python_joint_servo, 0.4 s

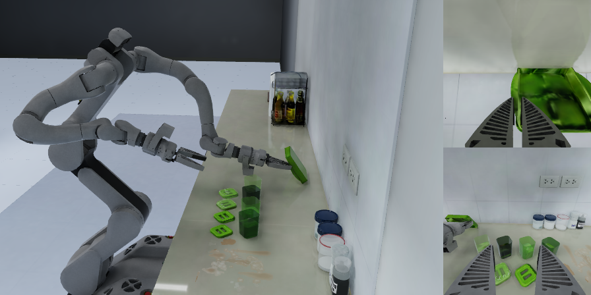R joints -118 -36 15 -161 37 -20 -28, 394 -239 222, 93 5 -37, 6 -100 0, 89. L joints -28 -2 164 -69 38 64 -37, 750 91 87, 97 -1 -23, 1 100 0, 14. Camera 643 -1827 873, -10 93 -34, 99 11 0
right.servo_j([-2.054, -0.627, 0.262, -2.804, 0.648, -0.350, -0.483])
right.gripper.move(0.089)
left.servo_j([-0.481, -0.031, 2.861, -1.211, 0.672, 1.111, -0.641])
left.gripper.move(0.014)

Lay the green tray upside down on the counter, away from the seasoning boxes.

right.gripper.move(0.090)
left.servo_j([-0.580, 0.048, 2.791, -1.383, 0.704, 1.000, -0.664])
left.gripper.move(0.009)
